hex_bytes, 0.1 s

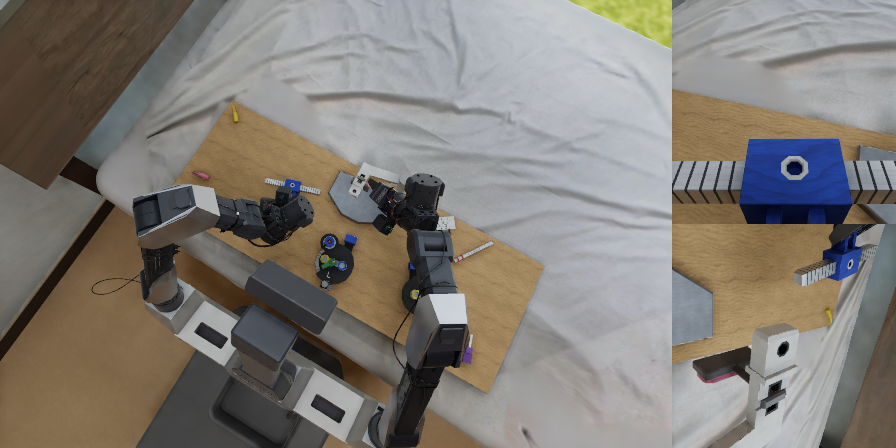R 99 887 298, -42 62 66, -70 -69 20, 34. L -119 1002 306, 12 74 66, 98 2 -21, 22. Camera 1229, 0 97 23, 100 0 0

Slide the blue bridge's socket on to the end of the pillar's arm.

800800800800800800A9883A9197667A5815857FFF
